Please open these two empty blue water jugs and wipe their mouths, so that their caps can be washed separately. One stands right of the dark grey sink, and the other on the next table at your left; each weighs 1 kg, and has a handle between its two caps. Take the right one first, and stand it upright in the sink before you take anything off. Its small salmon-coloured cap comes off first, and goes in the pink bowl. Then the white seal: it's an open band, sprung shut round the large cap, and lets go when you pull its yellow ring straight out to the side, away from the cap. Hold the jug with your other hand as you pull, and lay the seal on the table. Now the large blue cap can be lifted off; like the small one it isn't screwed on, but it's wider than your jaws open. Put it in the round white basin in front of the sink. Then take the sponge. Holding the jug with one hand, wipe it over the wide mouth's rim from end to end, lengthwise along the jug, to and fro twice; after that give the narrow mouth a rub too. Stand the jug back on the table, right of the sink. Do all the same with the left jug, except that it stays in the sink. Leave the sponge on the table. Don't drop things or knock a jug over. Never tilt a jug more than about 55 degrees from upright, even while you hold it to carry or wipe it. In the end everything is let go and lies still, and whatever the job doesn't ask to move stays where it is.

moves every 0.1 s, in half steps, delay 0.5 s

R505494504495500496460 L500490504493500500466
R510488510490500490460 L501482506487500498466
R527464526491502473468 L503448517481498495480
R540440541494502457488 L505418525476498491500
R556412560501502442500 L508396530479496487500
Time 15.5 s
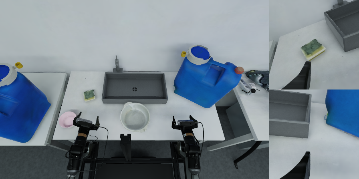C560 R580718328501539592599489504100 L431715327503529596593533487100

R569398571504502431500 L510390533480496486500
R576390576507502424500 L510390533484496484500
R577386578508500422500 L512390532486496483500
R576386579505498421500 L512390532487494482500
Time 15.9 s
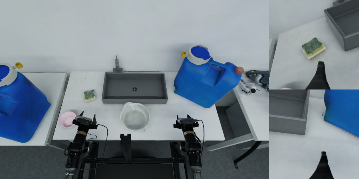C560 R582716330505545589598482504057 L431711328502536593594532486067

R576384579505496421500 L513390534489494481500
R569386576505494421500 L510390533492494482500
R562386575506492423500 L510390533492494482500
R551386572506490423500 L513390534493494483500
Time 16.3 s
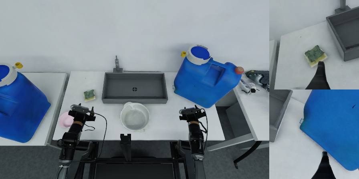C560 R592702340521540589586449503055 L432692333502544590595526485067

R545386569506490423500 L513390534494494482500
R533392562507490429500 L512392532496494481500
R525400555508490433500 L509396532498494485500
R517426541507492452500 L508420526497496488500
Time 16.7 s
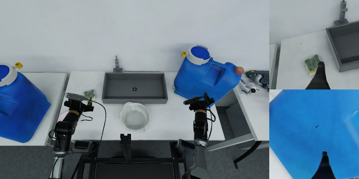C560 R605684352534527590556417503055 L433673339503547588598518487067

R510448529503494466500 L508444518496496489500
R505468516502496480500 L505474513496498493500
R503482510501498490500 L505492509497500495500
R503492505 L506500506
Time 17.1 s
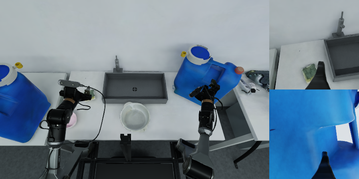C560 R612668363536510593519402503055 L435653344504547588599510490067

R504494502 L505502504
R504494502 L505502504
R504494502 L505502504
R501494502 L503500505
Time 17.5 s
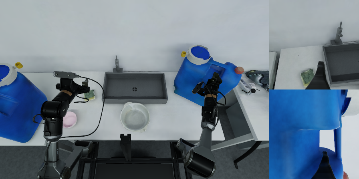C560 R613660368534503594502400503055 L435644346504547588600505492067

R501496502
hold
hold
hold
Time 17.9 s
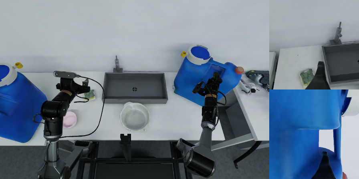C560 R613660368534503594500400503055 L435644346505547588600505492067

hold
R505498513
R512496525
R525494550
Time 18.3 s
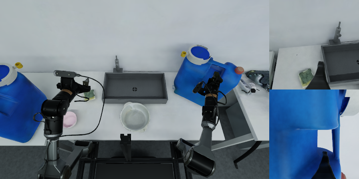C560 R614660369534502594500400502055 L436644347505548588600504492067

R533492569
R538492577503502501500
R537492576
R528494565
R521494552
R512494541
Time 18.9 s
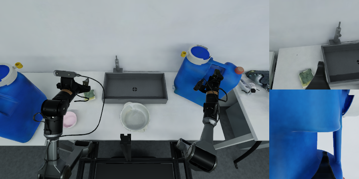C560 R616659374534503594500400503055 L436644347505548588600504492067

R507494533502500499500
R502496520
R497496511
R493496504
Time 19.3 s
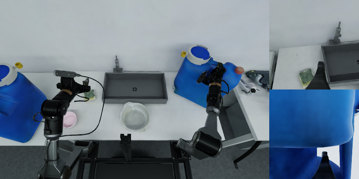C560 R624659386535503593500400503055 L436644347505548588600504492067

R490496503
R490498503503498501460
R492498502503498501460
R494498501501498502460
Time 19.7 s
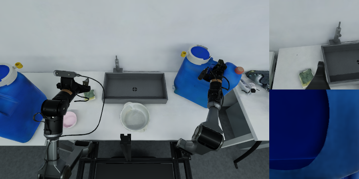C560 R626659390536502593499400503055 L436644347505548588600504492067

R496492500502498499479
R495486499504498500484
R495486499504500500484
R495486499503500498484
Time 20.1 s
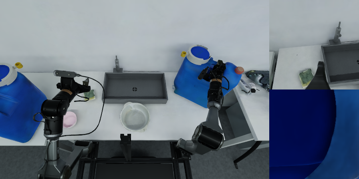C560 R626659391536502593500400503031 L436644347505548588600504492067

R495488499
R495488499
R497488499
R497490499
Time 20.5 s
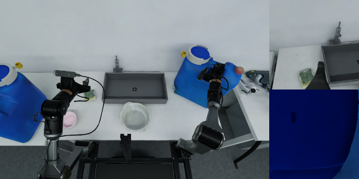C560 R626660391536504593501400504016 L436644347505548588600504492067

R497490499
R497490499
R497490499
R497492499
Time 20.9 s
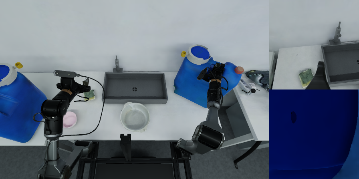C560 R626660391536504593501400504016 L436644347505548588600504492067

R499492498
R499492498
R499492498
R499494498
R499494498
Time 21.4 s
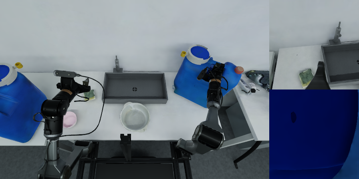C560 R626660391536504593500400504016 L436644347505548588600504492067

R499494498
R499494498
R499494498
R499494498
R499494498
R500496500
R500496500
R499494498
R499496498
R499482498501498502490
R499470498
R499444498
R499418498504498500490
R500396496510498497490
R495376496518496494490
R496362493523496496490
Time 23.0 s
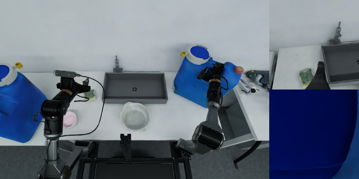C560 R625660391535504593501400504016 L436644347505548588600504492067

R498358489524498498490
R479368487525500499490
R460380486522500499490
R426420488517498502490
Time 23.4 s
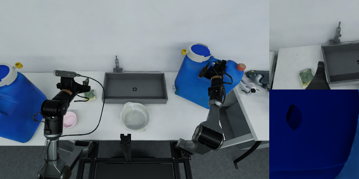C560 R625654392535508593500400509016 L436644347505548588600504492067

R398446487515494505490
R384462484513492506490
R385472481512492509490
R392476481509494508490
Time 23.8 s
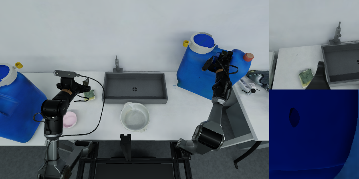C560 R621636393531497595495400498016 L436644347505548588600504492067

R400474484510496506490
R406472485508498502490
R409468486509498504490
R411468487508500502490
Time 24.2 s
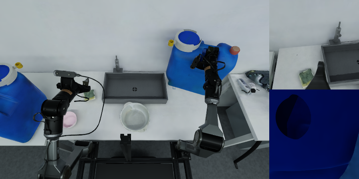C560 R598633395516495599495400496016 L436644347505548588600504492067

R409470490507500505490
R407472496505500504490
R405474500503500505490
R404474502502502503490
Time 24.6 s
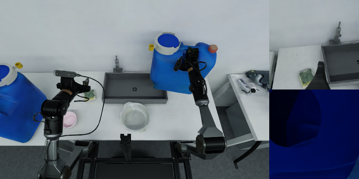C560 R572635395500496600497400496016 L436644347505548588600504492067

R404474502502504503490
R405472504502506503490
R405472504502506503490
R404472505502508503490
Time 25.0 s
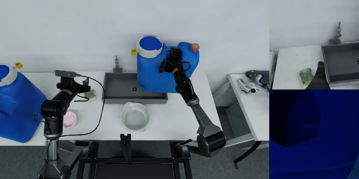C560 R548635394488497599496400496016 L436644347505548588600504492067

R404470505502510503490
R412470504503510505490
R421468504504510507490
R453466502506512506490
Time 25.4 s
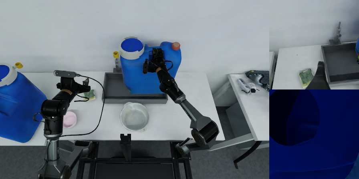C560 R524637395480500598496400499016 L436644347505548588600504492067

R480462502507514505490
R513458502509514504490
R536454502511516503490
R548450502511516503490
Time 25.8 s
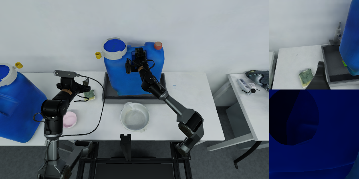C560 R501639396477503597497400503016 L436644347505548588600504492067

R548450502511516503490
R545448502512514505490
R542450501512512505490
R538456501510510506490
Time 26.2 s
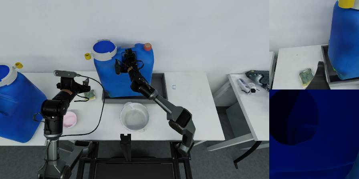C560 R490641395475505597498400505016 L436644347505548588600504492067

R531464501508508502490
R521474500505506501490
R511486498
hold
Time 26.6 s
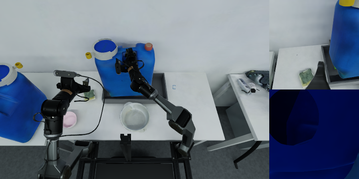C560 R491640395478505597498400504016 L436644347505548588600504492067

R495506499
R494508501
R494508501
R494508501
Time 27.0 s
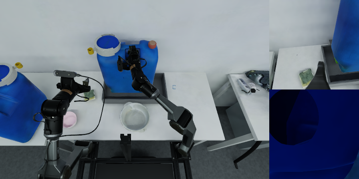C560 R496635396482500598500400500016 L436644347505548588600504492067

R494508501
R494506501
R496506500
R496506500
R496506500
R496504500
R496500500
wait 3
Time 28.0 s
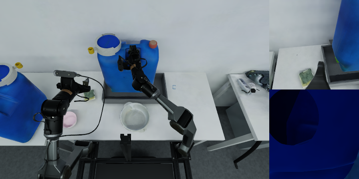C560 R496635396483500598499400500016 L436644347505548588600504492067

hold
R501496497
R502496499
hold
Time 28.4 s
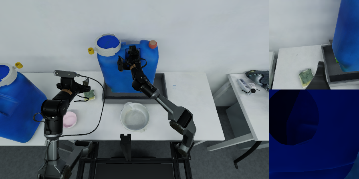C560 R496635396482500598499400500016 L436644347505548588600504492067

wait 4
R497512499501504502490
R494524501501506502490
R491552508498514501490
R484578512497518499490
R483596514496518498490
R484604516498514497490
R494586513499512498490
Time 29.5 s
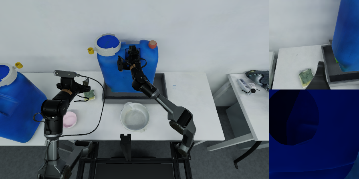C560 R496635396483500598500400500016 L436644347505548588600504492067

R505564509502510499490
R514536504503510501490
R520520502504510500490
R522504501506512499490
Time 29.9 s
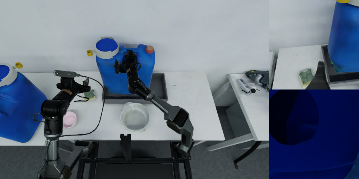C560 R492645397487500599501400500016 L436644347505548588600504492067

R522500501506512499490
R522500499503512498490
R524502498503512498490
R524502498503512498539
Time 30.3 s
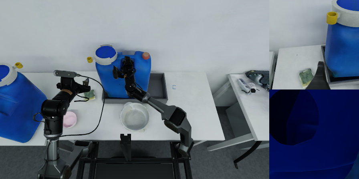C560 R489657398487503599500400503016 L436644347505548588600504492067

R525502499503512498539
R524504502503512498531
R522520506500514496510
R519532510498514492500
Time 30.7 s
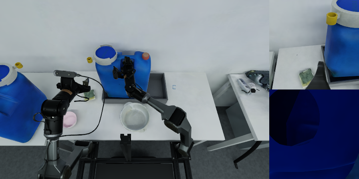C560 R489658398486502599500400502016 L436644347505548588600504492067

R519532510498514492500
R517530509498512492500
R511528507498508492500
R507526508496504493500
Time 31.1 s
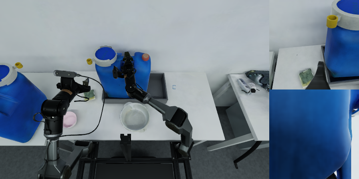C560 R489653396485498599503400499054 L436644347505548588600504492067

R502524508497502495500
R498524508
R497522506
R491522505495498499500
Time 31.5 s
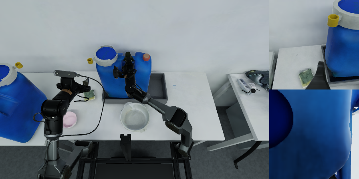C560 R491653396489497599502400498054 L436644347505548588600504492067

R487520501495496499500
R486518499495496499500
R488518500496496500500
R488516500
